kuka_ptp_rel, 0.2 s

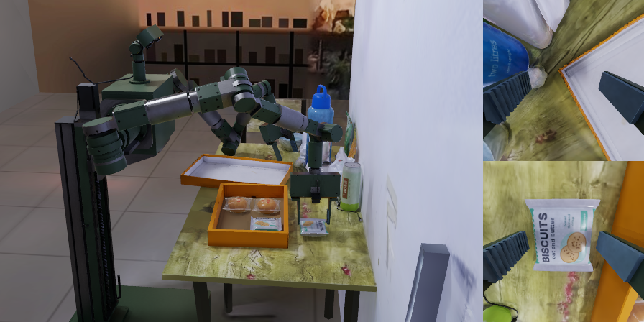R joints 13 104 -51 -45 132 72 129, 576 -140 45, 1 -18 -98, -100 -10 0, 86. L joints -122 -65 118 -130 -36 123 -5, 477 389 80, 33 -4 -94, -65 -73 -20, 86. Camera 516 -1777 835, -10 93 -34, 99 10 0

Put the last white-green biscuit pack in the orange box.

R: PTP_REL {A1 -1.11, A2 -0.17, A3 -0.45, A4 -0.14, A5 -0.51, A6 -1.10, A7 0.19}
